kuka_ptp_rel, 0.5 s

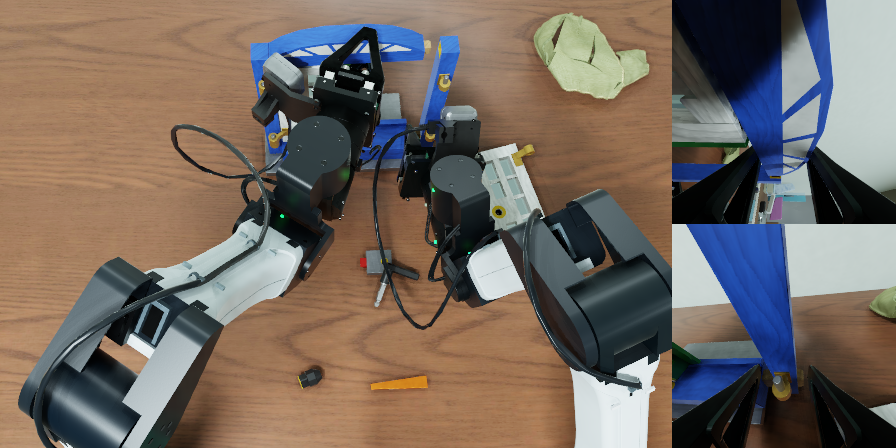R joints 25 125 46 59 16 15, 474 -88 55, 93 12 -33, 8 -99 -15, 47. L joints -34 106 55 51 -16 -90, 473 4 251, 96 -29 1, -1 0 100, 43. Camera 34 36 901, 34 0 -94, 0 -100 0

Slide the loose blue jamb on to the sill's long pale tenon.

R: PTP_REL {A1 1.62, A2 0.19, A3 1.01, A4 -0.48, A5 1.90, A6 0.56}
R: GRIP(48.4)
L: PTP_REL {A1 0.14, A2 0.06, A3 0.04, A4 0.01, A5 0.15, A6 0.01}
L: GRIP(0.0)
